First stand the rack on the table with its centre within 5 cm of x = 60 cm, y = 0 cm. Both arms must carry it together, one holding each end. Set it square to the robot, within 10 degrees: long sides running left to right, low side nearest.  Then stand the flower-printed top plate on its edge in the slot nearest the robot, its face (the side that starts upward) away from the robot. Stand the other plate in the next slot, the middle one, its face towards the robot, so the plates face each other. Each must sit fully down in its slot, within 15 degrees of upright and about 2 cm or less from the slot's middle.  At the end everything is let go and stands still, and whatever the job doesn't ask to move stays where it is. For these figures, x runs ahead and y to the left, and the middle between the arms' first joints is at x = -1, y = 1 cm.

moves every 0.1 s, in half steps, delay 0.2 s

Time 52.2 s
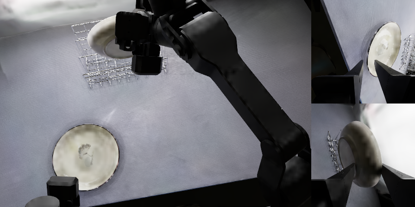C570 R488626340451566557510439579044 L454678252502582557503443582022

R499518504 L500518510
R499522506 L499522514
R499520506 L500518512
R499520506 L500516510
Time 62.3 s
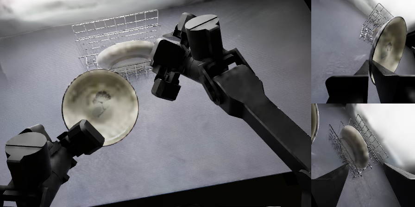C570 R504641334446557562540452578066 L457647286507566575581452535003

R520496494495510515500 L502480521507512514498
R522494494497510516500 L502480521505512513498
R524492495496510518500 L502478521505512515498
R522496494495510515500 L502478521507512516498
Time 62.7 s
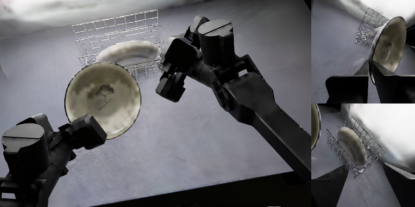C570 R508639333445553565550459576066 L457643290508563577588459525003

R521494496495510515500 L502480521507512514498
R520494494494510517500 L504482521507512516498
R522494494494510517500 L504478521507512516498
R522494494497510516500 L502480519505512513498
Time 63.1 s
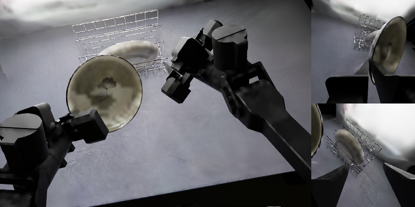C570 R512638332444548567560467573066 L458639295508560579593467515003

R522494494497508516500 L500478520507512514498
R522494494494508517500 L502480521507512516498
R522494494494510517500 L502480521507512518498
R520494494497510516500 L502480521505512515498
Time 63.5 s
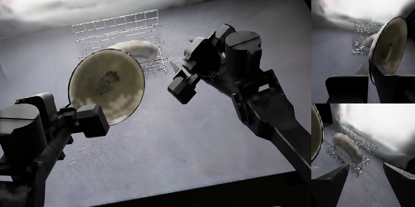C570 R517637331444544570568476570066 L458636299509557581597476506003

R522494494497508516500 L502480521507510514498
R522494494494508517500 L504478519507510516498
R524494495494508517500 L502480521507512516498
R522494494497508516500 L502480521507510516498
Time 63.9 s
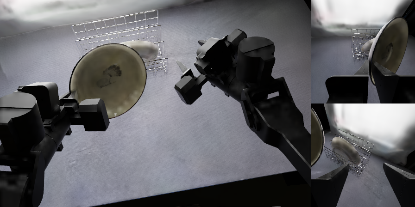C570 R521636330444540572574486565066 L459632303510555583599486497003

R517494495497506514500 L502482519507510516498
R513496495498506512500 L502478519507510516498
R511498496498504510500 L502478521507510516498
R511498496498504508500 L502480521507510516498
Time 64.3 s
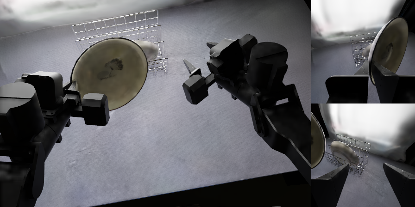C570 R525635329444536574579495562066 L459628307511552585599498489003

R507498497 L502480521507510516498
L502478521507510516498
L502478521507510518498
L500480518507510516498
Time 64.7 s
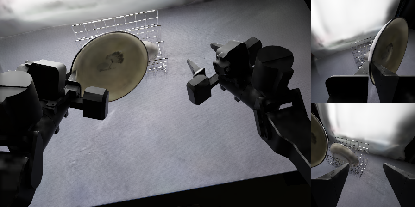C570 R527635329444535575580499560066 L460624311512549587598509482003

L502478519507510516498
L504480521507510516498
L501478523509510518498
L502482519507508516498
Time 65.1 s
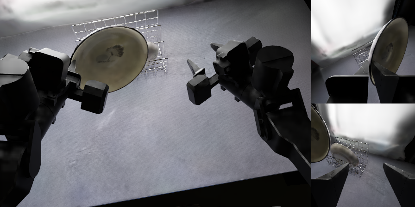C570 R527634329444535575580499560066 L460619316513546588595521475003

L502480519507508516498
L502478521509508518498
L502476521509508518498
L502482519507508516498
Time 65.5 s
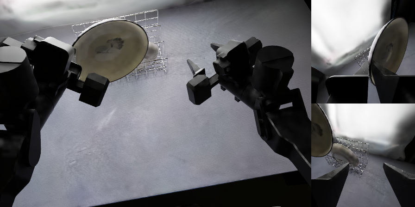C570 R527634329444535575580499560066 L460616320513542590590533471003

L500480518507508516498
L502478519509508518498
L502476521509508518498
L500480518507508516498
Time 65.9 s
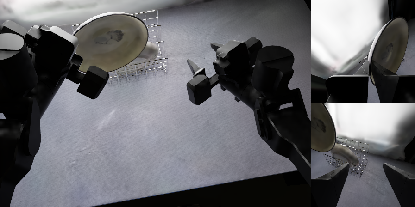C570 R527634329444535575580499560066 L461612324514539591583545467003

L502478519507508516498
L502478521509508518498
L504478521509508518498
L503482517507506518498
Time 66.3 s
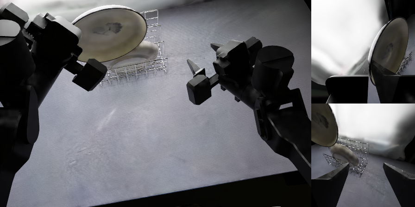C570 R527634329444535575580499560066 L461608328515536592575556465003

L502480519507506516498
L502480521509506518498
L502480521509506518498
L503482517507506516498
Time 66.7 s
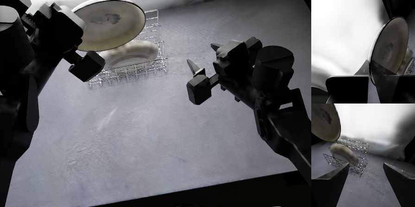C570 R527634329444535575580499560066 L461604332516533593566566465003

L500480518507506516498
L504482521509506518498
L501482523509506518498
L501486516505504513498
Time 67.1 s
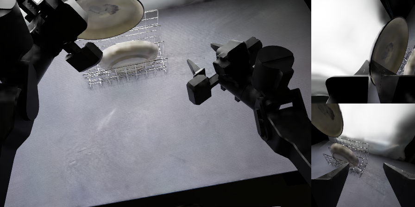C570 R527634329444535575580499560066 L462600336517530594557575466003

L502496519500504508498
L503504525499504506498
L499506522
L500512520498500502498
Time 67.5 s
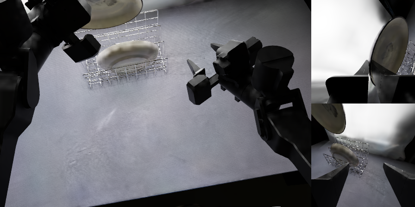C570 R527634329444535575580499560066 L462599341518529594550580466003

L500514520494500501498
L502514521
L501518516494500499498
L502518513494500499498
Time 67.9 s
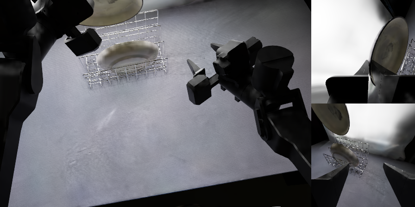C570 R527634329444535575580499560066 L462602345518532593549579463003

L500516510
L500510508496500497498
L503514507
L501512504496500499498
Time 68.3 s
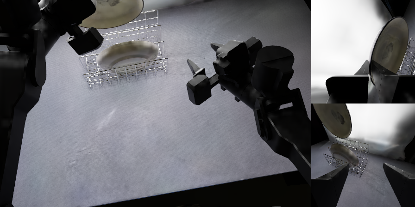C570 R527634329444535575580499560066 L463605347518535592549578461003

L501514504
L501512504496500499498
L502510502
L502508502
